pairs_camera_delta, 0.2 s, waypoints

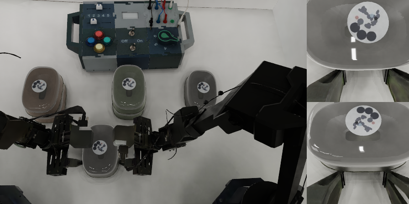R -87 139 748, -70 30 65, -2 -92 40, 51. L -199 138 735, 39 37 84, 1 91 -41, 51. Camera 767, 8 -39 -92

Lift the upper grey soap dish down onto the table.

R: position x=+8 y=+4 z=+3 rotation rx=-0.3 ry=-0.4 rz=-0.4 grip=-1 | L: position x=-8 y=+5 z=+1 rotation rx=-1.1 ry=+0.4 rz=-0.6 grip=-1
